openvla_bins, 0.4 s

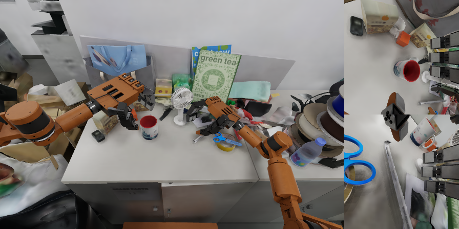R 123 64 789, -50 78 36, 3 44 -90, 66, tips -132 -48 136, -169 -123 131, -145 -151 130, -123 -178 113. L -147 18 666, -4 77 64, -11 -64 76, 92, tips -133 47 138, -184 152 124, -160 181 123, -132 205 111. Base. Head 0 46. Camera 664, 1 -69 -72

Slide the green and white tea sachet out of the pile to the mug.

129 122 122 127 127 128 147 128 128 128 128 128 128 128 128 128 128 128 128 128 128 128 128 128 128 194 128 128 128 128 128 128 128 128 128 128 128 128 128 128 128 128 128
